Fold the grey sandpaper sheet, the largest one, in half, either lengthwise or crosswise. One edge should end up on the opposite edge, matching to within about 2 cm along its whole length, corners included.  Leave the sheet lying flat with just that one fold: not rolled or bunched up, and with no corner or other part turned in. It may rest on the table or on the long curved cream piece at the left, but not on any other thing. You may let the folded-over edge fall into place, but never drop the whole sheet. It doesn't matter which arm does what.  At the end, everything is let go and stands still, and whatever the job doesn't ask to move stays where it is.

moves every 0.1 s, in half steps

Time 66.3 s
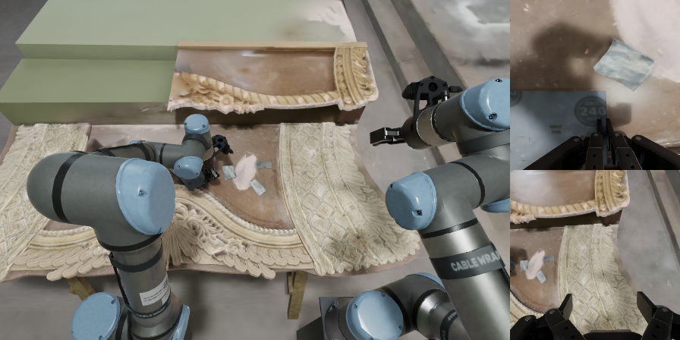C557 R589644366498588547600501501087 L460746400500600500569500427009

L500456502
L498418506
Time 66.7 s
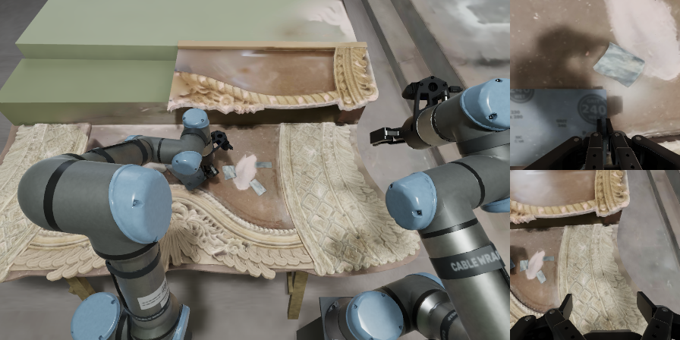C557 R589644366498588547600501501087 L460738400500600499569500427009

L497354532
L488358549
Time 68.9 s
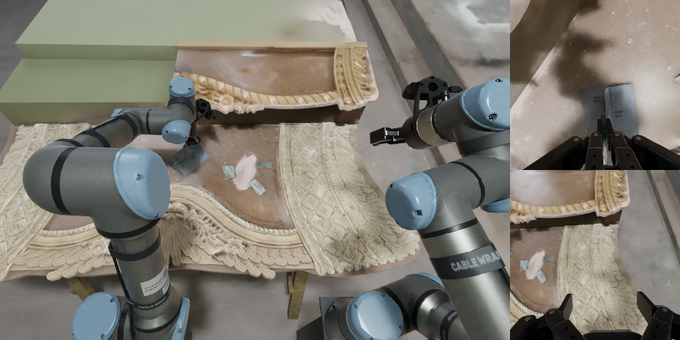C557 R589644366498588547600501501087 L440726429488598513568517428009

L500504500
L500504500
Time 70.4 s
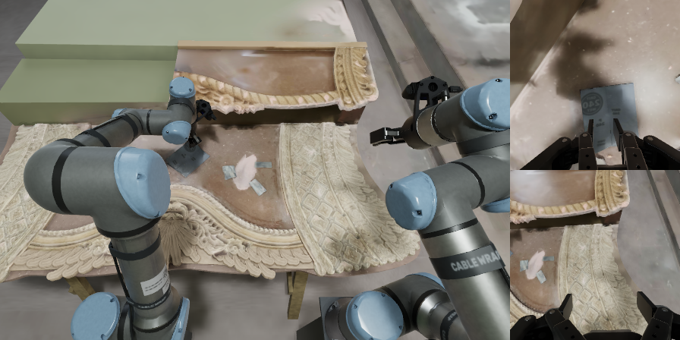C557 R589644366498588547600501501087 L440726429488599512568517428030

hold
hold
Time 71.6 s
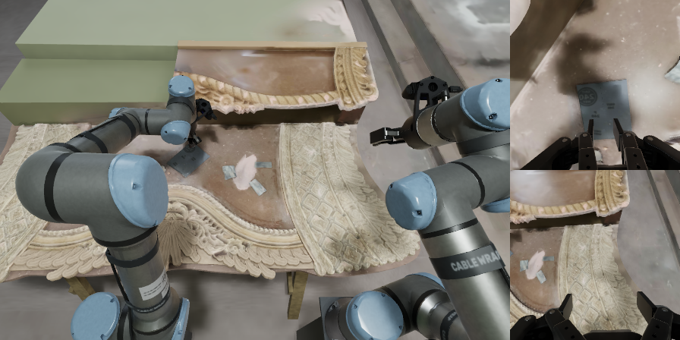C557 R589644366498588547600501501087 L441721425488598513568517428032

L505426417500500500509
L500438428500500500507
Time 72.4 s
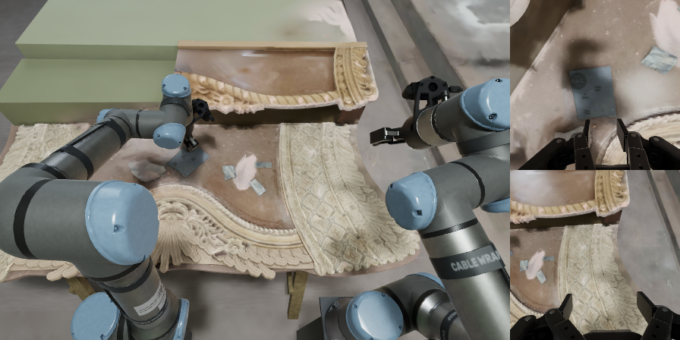C557 R589644366498588547600501501087 L441711413488598513568518428040

L500500496
hold
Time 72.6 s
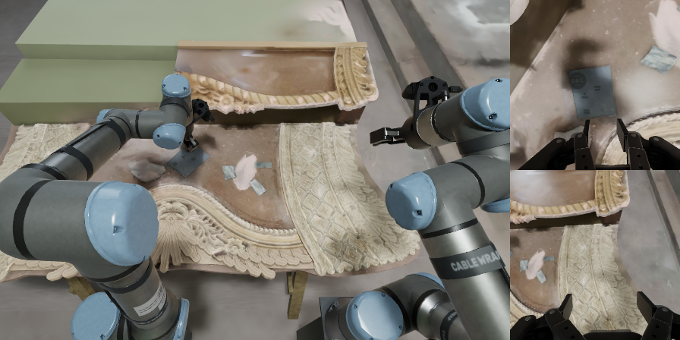C557 R589644366498588547600501501087 L441711413488598513568518428040

hold
hold
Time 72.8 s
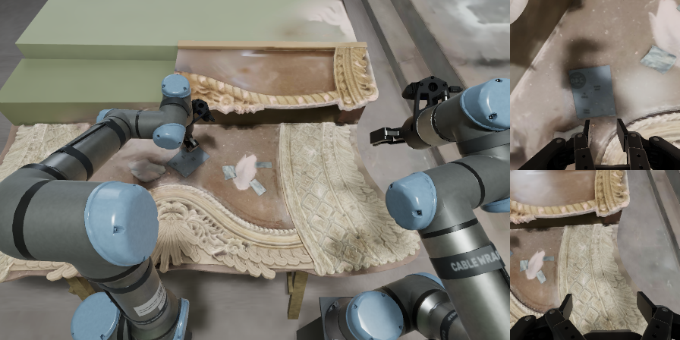C557 R589644366498588547600501501087 L441711413488598513568517428040

hold
hold
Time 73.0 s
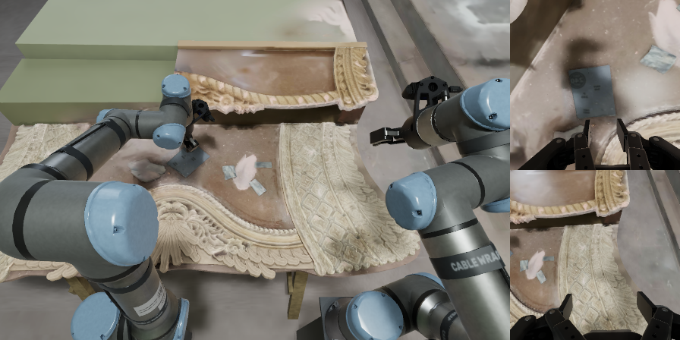C557 R589644366498588547600501501087 L441711413488598513568517428040

hold
hold
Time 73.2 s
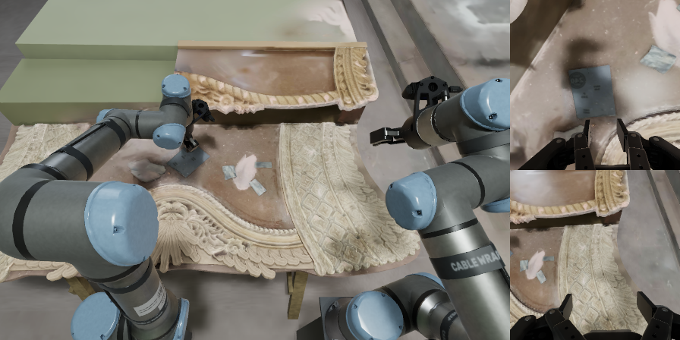C557 R589644366498588547600501501087 L441711413488598513568517428040

hold
hold
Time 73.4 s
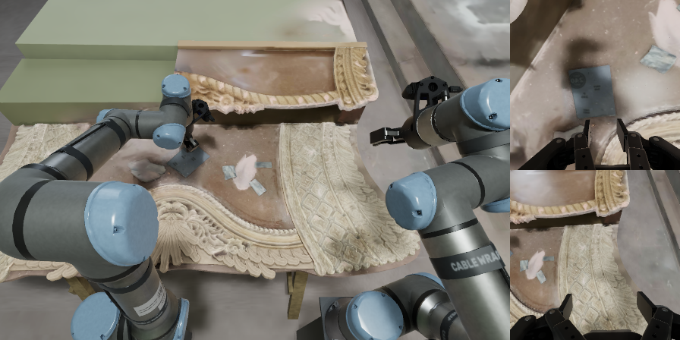C557 R589644366498588547600501501087 L441711413488598513568517428040

hold
hold
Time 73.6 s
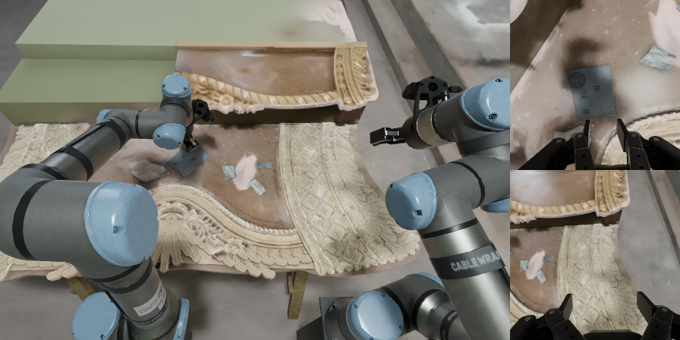C557 R589644366498588547600501501087 L441711413488598513568517428040

hold
hold
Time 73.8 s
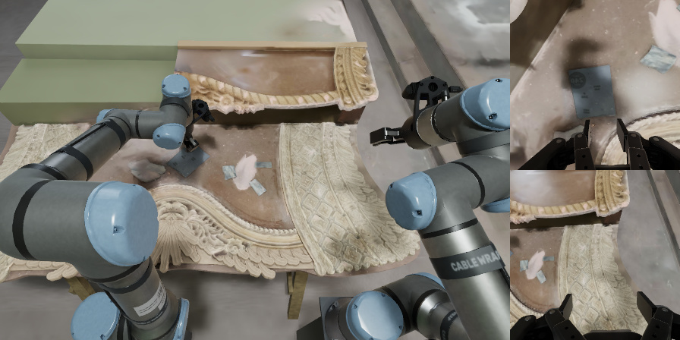C557 R589644366498588547600501501087 L441711413488598513568517428040

done
